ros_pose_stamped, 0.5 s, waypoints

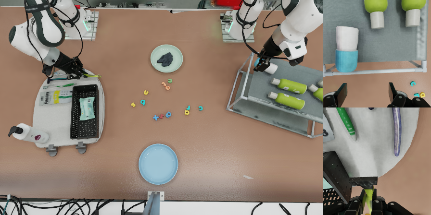R 378 -388 108, 3 48 -88, -100 9 2, 15. L 407 457 281, -4 -4 -100, 92 -39 -2, 73. Camera 882 21 1035, -33 0 -95, 0 100 1
right_pose: {position: {x: 0.3784, y: -0.3882, z: 0.1077}, orientation: {x: -0.651, y: 0.718, z: 0.174, w: 0.177}}
right_gripper: {position: 0.0155}
left_pose: {position: {x: 0.4071, y: 0.4565, z: 0.2810}, orientation: {x: 0.833, y: 0.552, z: -0.026, w: 0.005}}
left_gripper: {position: 0.0726}

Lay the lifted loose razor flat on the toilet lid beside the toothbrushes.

right_pose: {position: {x: 0.3651, y: -0.4343, z: 0.0981}, orientation: {x: -0.650, y: 0.712, z: 0.177, w: 0.198}}
right_gripper: {position: 0.0000}
left_pose: {position: {x: 0.3905, y: 0.5144, z: 0.2820}, orientation: {x: 0.853, y: 0.523, z: -0.006, w: 0.000}}
left_gripper: {position: 0.0725}
